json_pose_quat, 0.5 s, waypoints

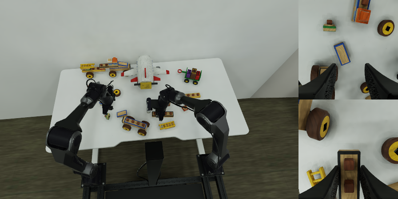R 295 -55 64, 1 19 -98, 100 -7 -1, 31. L 333 199 152, 21 -10 -97, 95 -22 23, 43. Camera -145 19 1007, 50 -3 -87, -7 -100 -1
{"right": {"position": [0.295, -0.055, 0.064], "rotation": [0.068, -0.730, -0.677, -0.067], "gripper": 0.031}, "left": {"position": [0.333, 0.199, 0.152], "rotation": [0.105, 0.778, 0.617, 0.055], "gripper": 0.043}}

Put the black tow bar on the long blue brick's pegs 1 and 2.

{"right": {"position": [0.270, -0.004, 0.111], "rotation": [0.062, -0.788, -0.608, -0.072], "gripper": 0.000}, "left": {"position": [0.341, 0.239, 0.156], "rotation": [0.108, 0.769, 0.625, 0.076]}}
